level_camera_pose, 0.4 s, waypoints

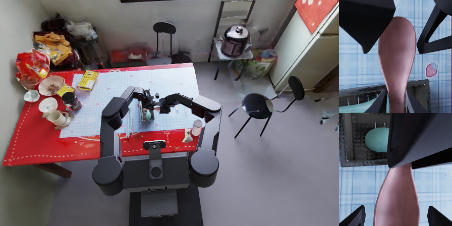R -80 1172 713, -49 86 14, -8 -21 97, 61. L -137 1160 713, 44 88 -15, 7 -21 -98, 18. Camera 1259, -1 87 50, 100 1 0
R480793428451586514492479597061 L466790428544588485507479402018

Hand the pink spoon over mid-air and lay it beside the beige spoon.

R480793428451586514492479597051 L466790428544589484508479403013
